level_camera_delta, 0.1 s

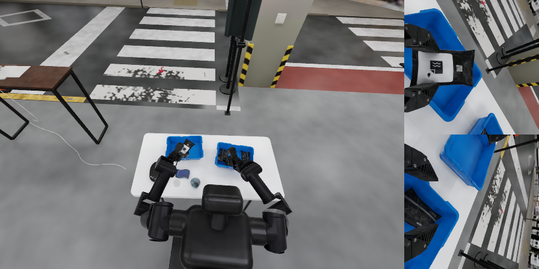R 206 1149 716, -36 56 74, 88 -7 48, 85. L -115 1125 720, 25 64 73, 82 26 -50, 57. Camera 1285, 2 79 62, 100 -3 0

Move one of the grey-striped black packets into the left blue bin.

R514514525489526517499 L471513523491473490460
